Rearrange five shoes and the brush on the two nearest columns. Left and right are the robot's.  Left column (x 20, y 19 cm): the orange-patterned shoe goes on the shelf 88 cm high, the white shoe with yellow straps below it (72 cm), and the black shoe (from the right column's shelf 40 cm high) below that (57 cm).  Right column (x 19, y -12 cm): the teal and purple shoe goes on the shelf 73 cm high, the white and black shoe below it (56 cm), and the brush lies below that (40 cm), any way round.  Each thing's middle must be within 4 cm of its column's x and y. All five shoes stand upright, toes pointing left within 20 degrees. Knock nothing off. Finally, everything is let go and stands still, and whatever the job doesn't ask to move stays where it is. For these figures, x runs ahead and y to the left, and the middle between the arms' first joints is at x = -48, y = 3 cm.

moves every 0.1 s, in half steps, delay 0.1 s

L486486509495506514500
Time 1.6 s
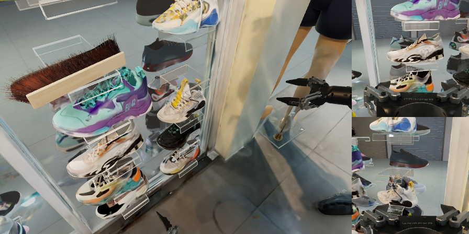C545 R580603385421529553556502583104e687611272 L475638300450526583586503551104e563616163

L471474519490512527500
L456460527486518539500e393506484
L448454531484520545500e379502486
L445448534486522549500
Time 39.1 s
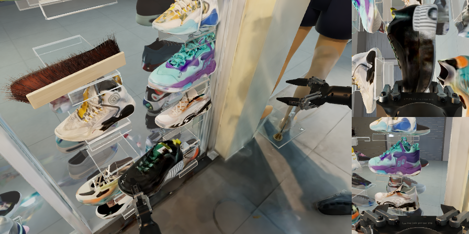C545 R580603385421529553556502583104e687611272 L469637323458505591498600494051e491603171

L486478485
L495486496
L500492503
L500492503
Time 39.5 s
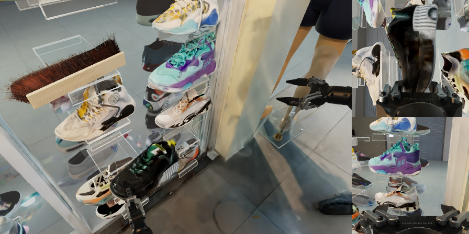C545 R580603385421529553556502583104e687611272 L467634320457505590498600493051e491599168

L499492502
L499492502
L499492502
L499496502
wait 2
L489496515501500506490
L476494530503500510490
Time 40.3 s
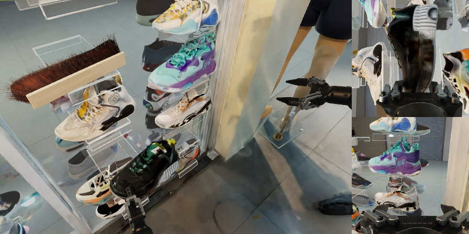C545 R580603385421529553556502583104e687611272 L466633321458504590497600494051e490600169

L460498548501500506490
L449504560
L445500562e506546549
L449500557e509544549
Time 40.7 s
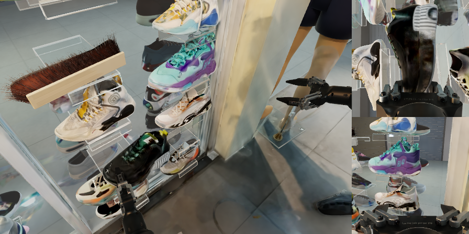C545 R580603385421529553556502583104e687611272 L459632331458502591494600495051e490605176

L450500548
L451498546
L457500545
L460504545
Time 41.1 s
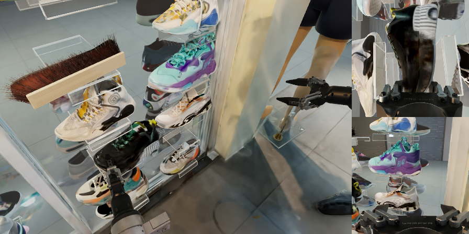C545 R580603385421529553556502583104e687611272 L450632341458502591494600495051e490611185

L462504542
L462504539
L460504525501500498490
L457504511
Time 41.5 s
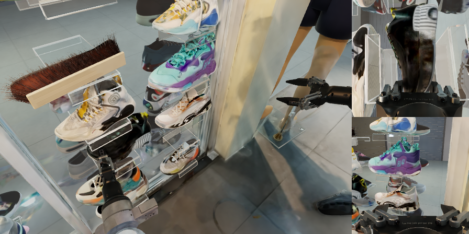C545 R580603385421529553556502583104e687611272 L443632349458502591494600495051e488614192

L455504490505498496490
L459502478506498495490
L466516473506498492490
L468526472507500490490
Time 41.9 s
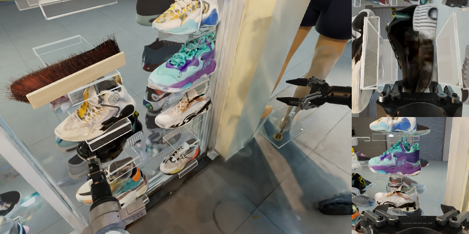C545 R580603385421529553556502583104e687611272 L436632348458499591497600500051e488614193

L479534482508500489490
L484540488508498489490
L496536495507498490490
L498530496505498494490
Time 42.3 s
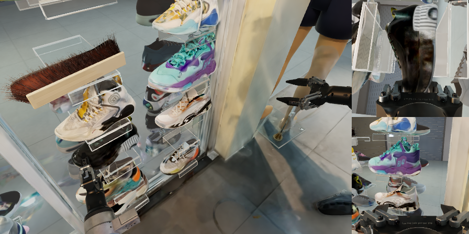C545 R580603385421529553556502583104e687611272 L433637345458496591504600506051e490615193

L498516499
L498508499
L498504499
hold
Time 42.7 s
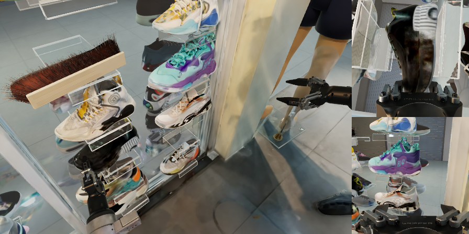C545 R580603385421529553556502583104e687611272 L433640345457495590506599508051e491617194

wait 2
L498502499500500497540
L500502500500500497540
L500502500500500500540
L501508498497500500529
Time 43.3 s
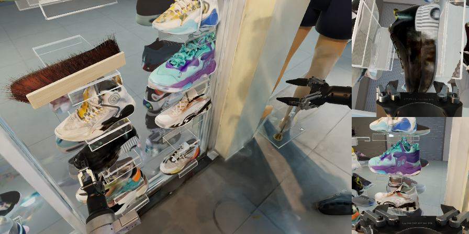C545 R580603385421529553556502583104e687611272 L432639345457495590507599509081e491617194

L501508498497500500515
L503506500498502499507
L503504500
hold
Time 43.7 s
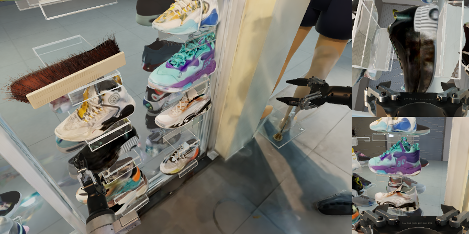C545 R580603385421529553556502583104e687611272 L433640345458496591507599508102e491616194

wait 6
L510502480
L519502460
L529496432
L538486417
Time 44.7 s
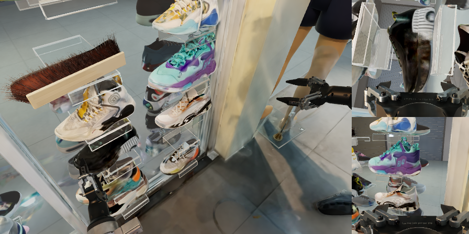C545 R580603385421529553556502583104e687611272 L435640339458496591507599507102e492614188

L542460419500498503485
L542434429499498502485
L535392449500498503488
L529370460499498504500
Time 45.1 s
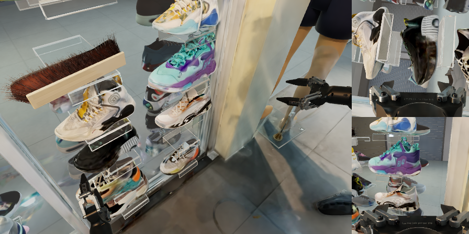C545 R580603385421529553556502583104e687611272 L441635325456497590507600507091e492606174

L526354477499498504500
L522352486499498504500
L519348494499498504500e480438476
L515350496498498506500e481442481
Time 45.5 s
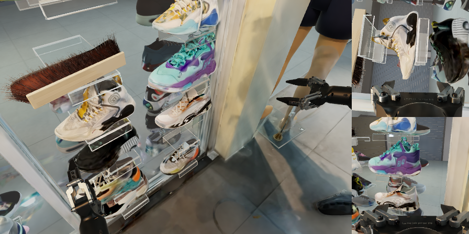C545 R580603385421529553556502583104e687611272 L445606318453499588504600504088e487589164

L509348501498496506500
L506348509498496506500
L496360526501498506500
L485374541502498507500e470524552
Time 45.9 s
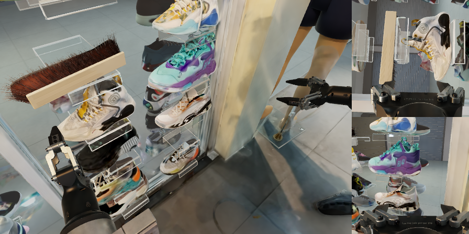C545 R580603385421529553556502583104e687611272 L445580319451501587502600500088e482580164

L470414555e470556575
L462438566
L460470565
L465482559
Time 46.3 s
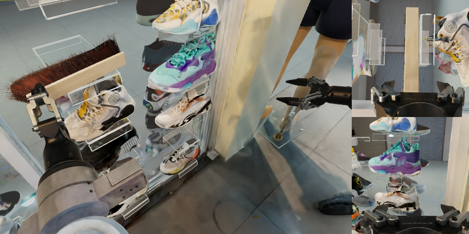C545 R580603385421529553556502583104e687611272 L441566328450501587501600500088e476586175

L473494544
L477494535e499536549
L487494518e503528530
L494494505
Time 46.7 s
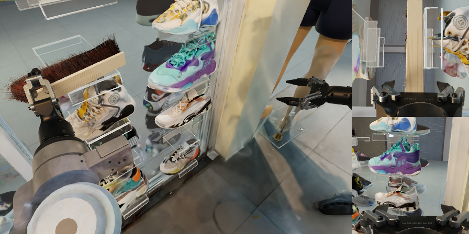C545 R580603385421529553556502583104e687611272 L435565338450500587500600500088e474593187

L497492498
L498494499
L498494499
L498496499
L498496499
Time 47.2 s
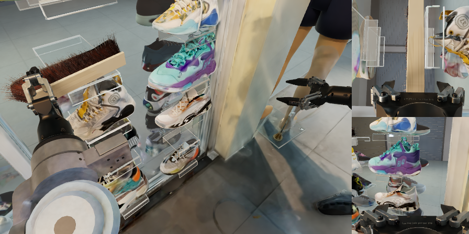C545 R580603385421529553556502583104e687611272 L435565338450500587500600501088e474594188

hold
hold
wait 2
L503500500500500500460
L506498499500500500460
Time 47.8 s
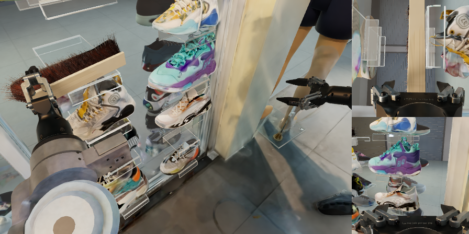C545 R580603385421529553556502583104e687611272 L435564338450499587500600501088e474594188

L504498501500500500460
L503500500500500500460
L500500500500500500460
L500500500500500500464
